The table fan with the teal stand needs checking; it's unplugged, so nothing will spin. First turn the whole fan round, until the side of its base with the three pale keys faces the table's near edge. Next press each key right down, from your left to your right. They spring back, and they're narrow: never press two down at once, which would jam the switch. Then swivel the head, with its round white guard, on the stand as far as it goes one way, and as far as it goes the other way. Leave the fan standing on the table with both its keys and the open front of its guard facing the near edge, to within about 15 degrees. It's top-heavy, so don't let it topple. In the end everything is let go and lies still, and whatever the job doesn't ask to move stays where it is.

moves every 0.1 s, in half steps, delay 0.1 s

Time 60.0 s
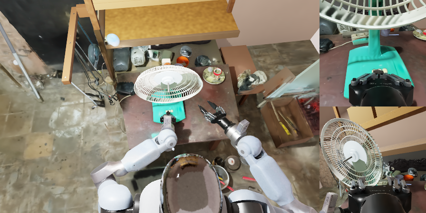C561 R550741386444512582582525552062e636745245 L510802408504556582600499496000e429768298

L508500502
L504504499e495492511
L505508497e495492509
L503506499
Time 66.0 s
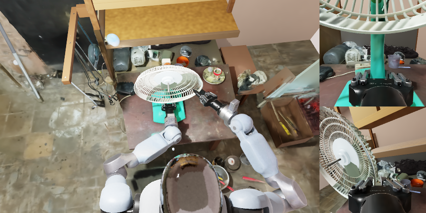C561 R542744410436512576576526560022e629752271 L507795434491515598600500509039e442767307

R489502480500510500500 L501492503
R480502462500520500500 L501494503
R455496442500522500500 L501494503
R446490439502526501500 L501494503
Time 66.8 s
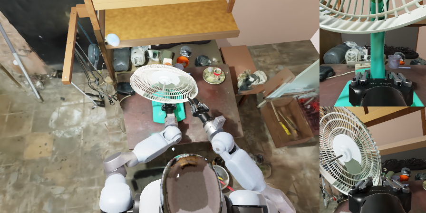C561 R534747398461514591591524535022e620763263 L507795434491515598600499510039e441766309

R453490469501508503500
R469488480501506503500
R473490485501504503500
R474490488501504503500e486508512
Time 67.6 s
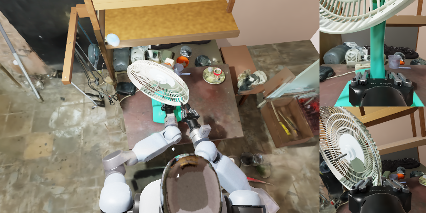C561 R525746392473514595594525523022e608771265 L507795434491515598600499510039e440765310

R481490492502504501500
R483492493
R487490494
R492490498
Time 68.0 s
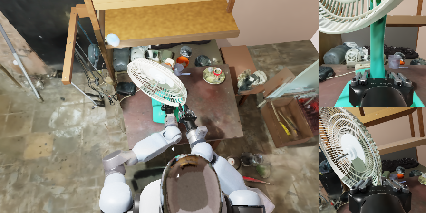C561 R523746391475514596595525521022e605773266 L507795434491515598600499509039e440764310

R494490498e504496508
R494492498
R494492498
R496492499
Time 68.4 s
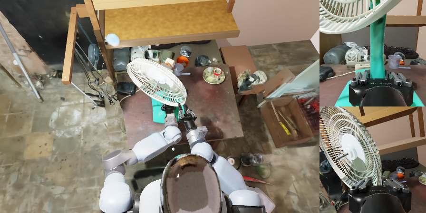C561 R523746391475514596595525521022e605772266 L507795434491515599600499510039e440764311

R496492499
R498494499
hold
R517498507502492501500
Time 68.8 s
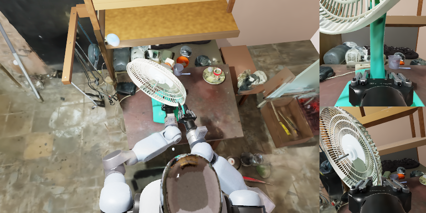C561 R522746391475513596594525521022e608771266 L507794434491514599600499510039e440764311

R535498517502484501500
R557500532501478498500
R570508545499476497500
R565512541499486496500
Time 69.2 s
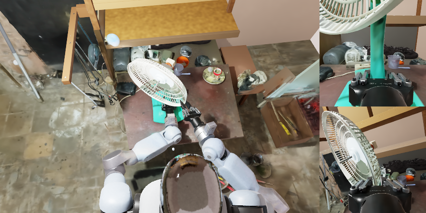C561 R527743394456511589587527540022e619763265 L507795434491515599600499509039e440764311

R564512549499486496500
R557512553497476497500
R563514553497486495500
R561514559499488497500
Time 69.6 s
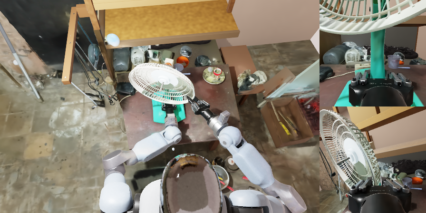C561 R536743402443511582581525553022e629753268 L507795434491515599600499509039e440764311

R549514564498478499500
R554516561497486497500
R551516566497488497500
R539516569497478497500
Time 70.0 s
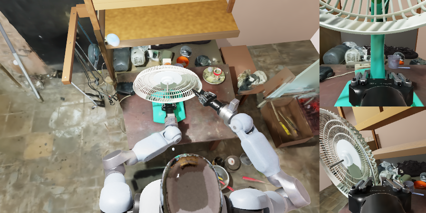C561 R540743410431510572572525565022e631749275 L507795434491515599600499509039e440764311

R544516566497486497500
R539514571496486499500
R527514575496478499500
R531514570496488499500
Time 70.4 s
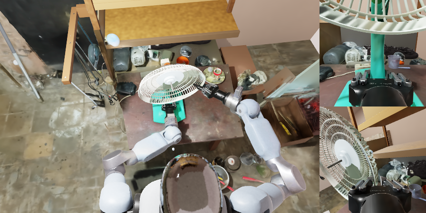C561 R542743420419511558558525577022e629745289 L507795434491515599600499509039e440764311

R528514563496490499500
R516514555496486499500
R520512558496490499500
R518512550498494499500
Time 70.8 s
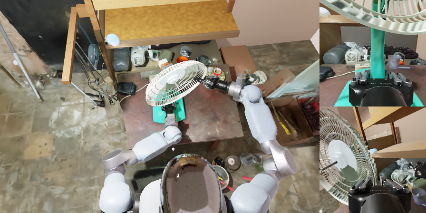C561 R543743431411511545546525585022e622740306 L507795434491515598600499509039e440764311

R518512537498498499500
R516512530496498499500
R513512527496498499500
R513512527498500499500
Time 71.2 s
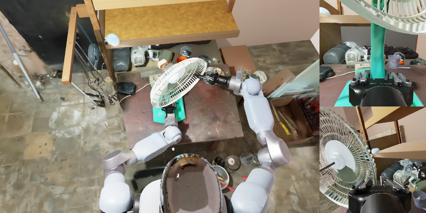C561 R543743435409511540542525587022e617736314 L507795434491515598600499509039e440764311

R514512523498500499500
R512512523496500499500
R511512524497500497500
R512512523499500497500
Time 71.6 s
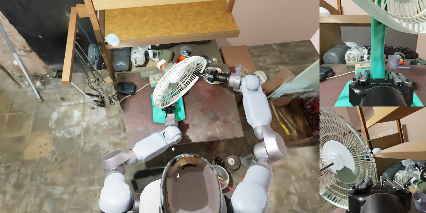C561 R543743438408512536538525589022e613733319 L507795434491515598600499509039e440764311

R513512519
R515512513
R516512509
R514512509
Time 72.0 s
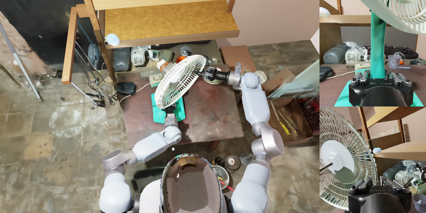C561 R542743439407512535537525589022e612733320 L507795434491515598600499509039e440764311

R514512509
R514512509
R512510508
R512510508
R512510508
R518510489498512499500
R522510471498520499500
R518510443498526499500
R500502425500526500500
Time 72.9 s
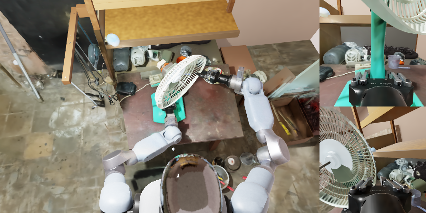C561 R548745436414513549551526582022e619738310 L507795434491515599600499509039e440764311

R488498438500514500500
R482496436500514500500
R483496432501522503500
R480496437501512503500
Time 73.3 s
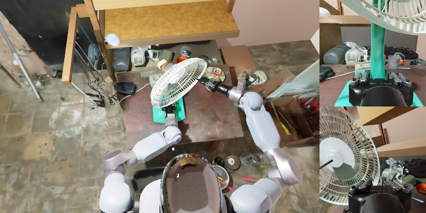C561 R548746427422513561562525574022e628744293 L507794434491514599600499509039e440764311

R475496446500510500500
R479494454500514500500
R477494453499512502500
R479494460501510503500
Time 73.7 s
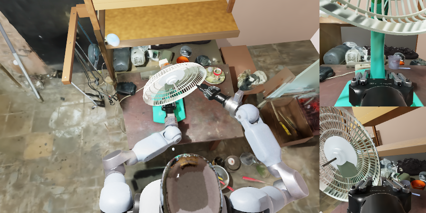C561 R546746418430514570571525566022e631747281 L507794434491514599600499510039e440764311

R482494469
R482496476499502502500
R489498482499506502500
R489498482
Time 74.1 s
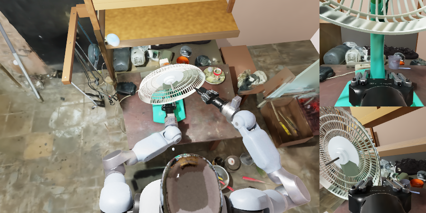C561 R544746413435513574575525561022e632748275 L507794434491514599600499510039e440764311

R489496482500504500500
R490496484
R489496482499504502500
R492498485
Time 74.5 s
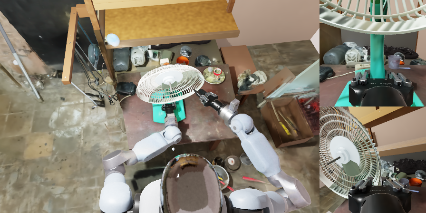C561 R543746410437513577577525559022e632749273 L507794434491514599600499509039e440764311

R493498489
R495498496
R497498497
R497498497
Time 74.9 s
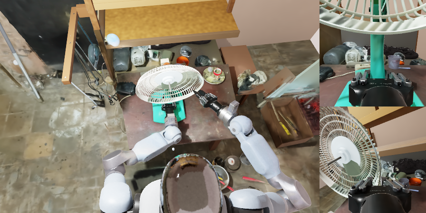C561 R542745409437513577577526558022e632749271 L507794434491514599600499509039e440764311

R497498497
R497498497
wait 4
R507498492 L500500500500500500539
R514496481 L500500500500500500539
R528492469501502498505 L498504499498498499534
R535492463501502498505 L495518496496498501516
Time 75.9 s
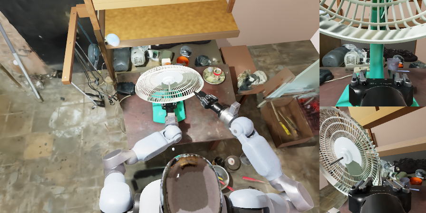C561 R543744406437512577577526559022e634747268 L508791435491513599600498509066e440764311

R538488457501500498523 L497514476496498501505
R543484457501500498521 L499506456
R539468462501502498530 L505496437
R533460466499502497520 L508494427
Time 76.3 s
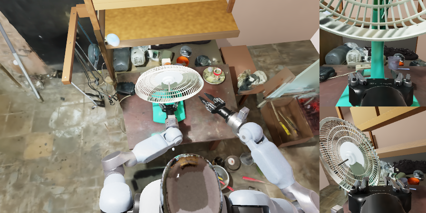C561 R551739396437512577576526559049e640739259 L508792428490514598599498510076e438765309

R524468478499502497512e512474474 L507498444
R514490494e502498488 L508498446
R508504502 L505496445
R507506504 L506498445
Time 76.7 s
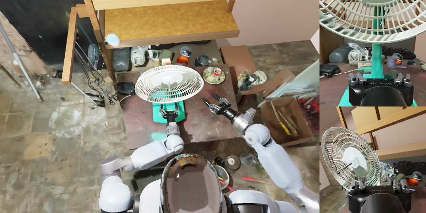C561 R553734393437512577576526559061e643734255 L509790417490514599599498510076e435767304

R507506504 L504502466
R507506504 L502502473e496516472
R507506504 L500500473e497518468
R507504504 L501504471
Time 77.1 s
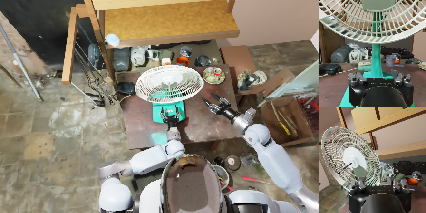C561 R553734393437512577577526559061e643735255 L509790410490514599600499510076e434769300

R505502504 L501500477
R504502501 L500500481
L498502485e501512477
L501502484e502514473
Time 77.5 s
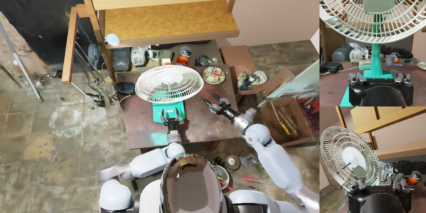C561 R554735393437513577577526558061e643735255 L510789407491514599600499510076e433771297

L500504485
L502500486
L499500489
L500502494e501508484
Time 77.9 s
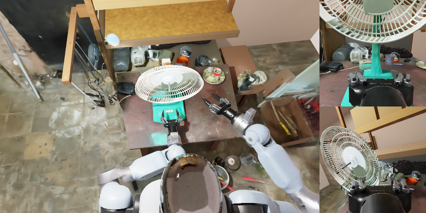C561 R554735393437513577577526558061e643735255 L510789404491514599600498510076e434772294

L499504497e502506486
L499504497
hold
hold
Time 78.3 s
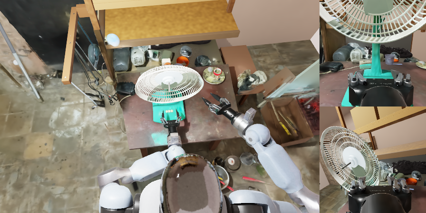C561 R554735393437513577577526558061e643735255 L510789404490514599600498510076e434773293

hold
hold
hold
hold
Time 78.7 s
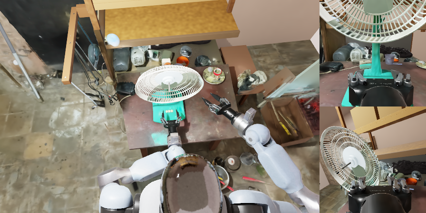C561 R554735393437513577577526558061e643735255 L510789404490514598600499510076e434773293

hold
hold
hold
hold
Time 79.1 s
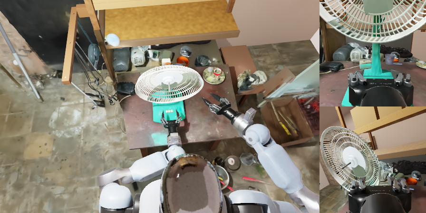C561 R554735393437513577577526558061e643735255 L510789404490514598599499510076e434773292

hold
hold
hold
hold
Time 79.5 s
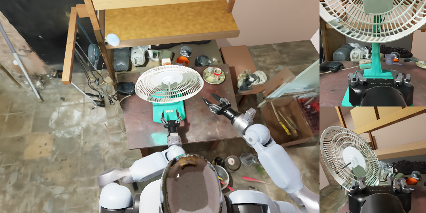C561 R554735393437513577577526558061e643734255 L510789404490514598599499510076e434773292

done
